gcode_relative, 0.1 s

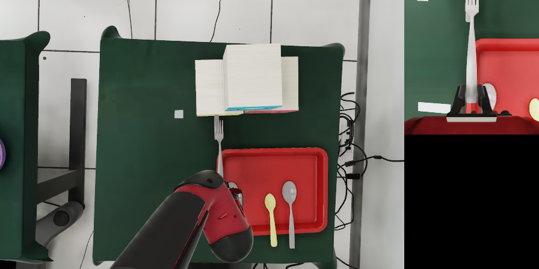R 508 -29 105, 27 0 -96, 1 -100 0, 15. Camera 666 35 1050, -2 -1 -100, -1 -100 1

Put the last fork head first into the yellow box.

G91 G1 X7.1 Y0.0 Z-1.3 A-0.1 B-0.1 C0.1 S0.0
